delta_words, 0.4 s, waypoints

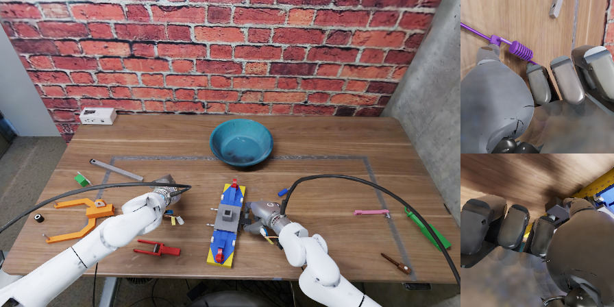R 53 858 448, -46 88 11, -18 2 -98, 19, tips -18 -142 245, -16 -170 246, -3 -137 150, 18 -140 143, 34 -151 127. L -244 850 519, -59 77 25, 39 0 92, 52, tips -51 135 240, -50 196 239, -19 146 142, 0 150 131, 19 159 122. Camera 890, 0 75 66, 100 0 0

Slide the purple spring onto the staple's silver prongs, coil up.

R right 0 tipaway 0 close 19t500500500i500500500m500500500 L left 13 up 8 away 8 tipnear 11 ccw 1 tipright 30 open 3t500500500i500500500
